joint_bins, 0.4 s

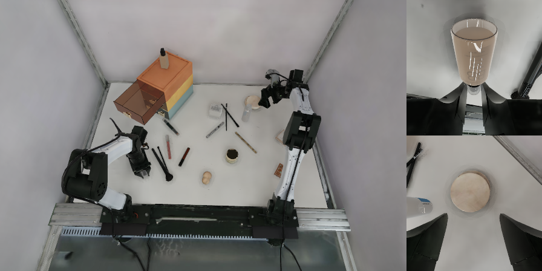R joints -11 140 124 -40 -42 -45, 584 -330 90, 54 57 -62, 72 -69 0, 85. L joints -10 85 41 -46 -1 -36, 180 255 19, 0 0 -100, 44 -90 0, 21. Camera -196 -7 989, 52 0 -86, 2 -100 1

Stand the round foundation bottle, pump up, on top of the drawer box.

128 128 128 128 128 128 255 127 113 154 88 128 127 0
